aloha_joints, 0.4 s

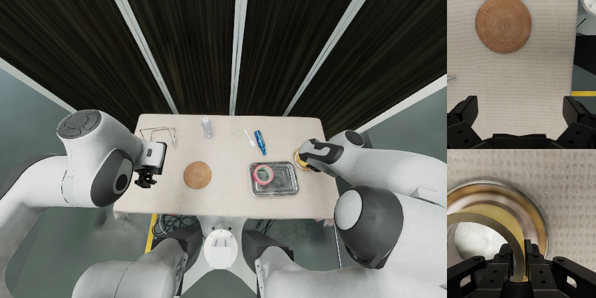R joints -9 22 -13 -132 10 153 13, 483 -451 38, 0 -1 -100, -100 -3 0, 10. L joints 1 -41 1 -153 0 113 46, 333 260 306, 1 0 -100, -100 -1 -1, 85. Camera 205 2 864, 38 3 -93, 7 -100 0
[0.018, -0.713, 0.015, -2.671, 0.007, 1.968, 0.800, 1.00, -0.151, 0.382, -0.226, -2.309, 0.182, 2.675, 0.232, 0.12]

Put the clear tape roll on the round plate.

[0.018, -0.713, 0.015, -2.671, 0.007, 1.968, 0.800, 1.00, -0.149, 0.373, -0.227, -2.317, 0.180, 2.675, 0.234, 0.54]
